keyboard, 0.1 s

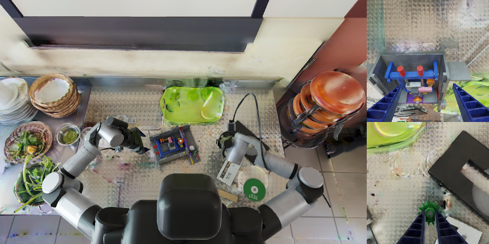R 250 1074 367, 4 89 46, 100 0 -7, 16. L -181 1072 360, 38 92 13, -34 0 94, 77. Camera 1171, 2 91 41, 100 -2 0

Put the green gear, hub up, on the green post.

R> a25 r4 s5 i1 q3 x16
